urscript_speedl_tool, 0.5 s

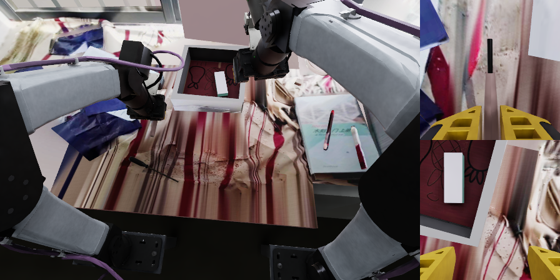R 95 418 370, -6 91 40, 99 1 14, 56. L -181 523 322, 3 97 26, 100 -1 -9, 10. Camera 571, -4 91 41, 100 4 0

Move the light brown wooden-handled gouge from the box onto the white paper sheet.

speedl(in_tool([0.037, -0.066, 0.083, -0.07, -0.08, -0.01]), a=5) # right
rq_move(115) # right
speedl(in_tool([-0.006, 0.000, 0.025, 0.00, 0.00, 0.00]), a=5) # left
rq_move(255) # left
